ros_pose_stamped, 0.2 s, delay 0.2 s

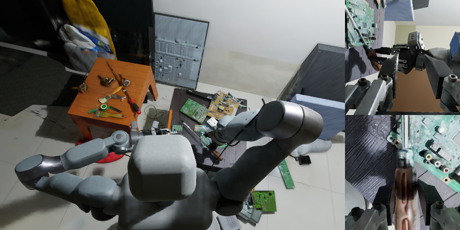R 280 -258 45, 4 3 -100, 62 -78 0, 27. L 319 -78 174, 17 -97 -17, 3 -17 99, 31. Camera -111 -11 1100, 50 -3 -86, -4 -100 1
right_pose: {position: {x: 0.2802, y: -0.2578, z: 0.0447}, orientation: {x: -0.943, y: -0.331, z: -0.022, w: 0.009}}
right_gripper: {position: 0.0270}
left_pose: {position: {x: 0.3193, y: -0.0780, z: 0.1743}, orientation: {x: 0.763, y: 0.068, z: 0.057, w: 0.641}}
left_gripper: {position: 0.0314}

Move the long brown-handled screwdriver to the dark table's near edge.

right_pose: {position: {x: 0.2596, y: -0.2616, z: 0.0647}, orientation: {x: -0.886, y: -0.464, z: -0.021, w: 0.014}}
right_gripper: {position: 0.0000}
left_pose: {position: {x: 0.3192, y: -0.0781, z: 0.1744}, orientation: {x: 0.763, y: 0.068, z: 0.057, w: 0.641}}
left_gripper: {position: 0.0301}
